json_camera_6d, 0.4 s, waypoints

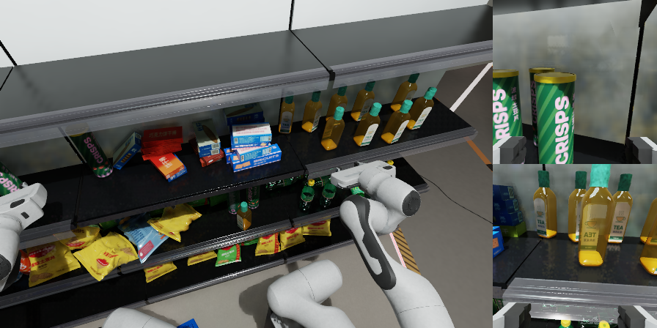R 375 13 981, -27 -34 90, 95 -25 19, 64. L -691 85 766, -51 -51 70, 85 -41 32, 77. Camera 1248, -1 -66 -75
{"right": {"position": [0.375, 0.013, 0.981], "rotation": [-0.156, -0.907, -0.392, 0.950, -0.247, 0.191], "gripper": 0.064}, "left": {"position": [-0.691, 0.085, 0.766], "rotation": [-0.120, -0.759, -0.641, 0.853, -0.409, 0.325], "gripper": 0.077}}

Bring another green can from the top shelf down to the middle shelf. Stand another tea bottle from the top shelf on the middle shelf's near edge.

{"right": {"position": [0.374, -0.036, 0.970], "rotation": [-0.095, -0.950, -0.296, 0.985, -0.133, 0.111], "gripper": 0.066}, "left": {"position": [-0.717, 0.080, 0.763], "rotation": [-0.110, -0.775, -0.623, 0.857, -0.391, 0.336], "gripper": 0.078}}
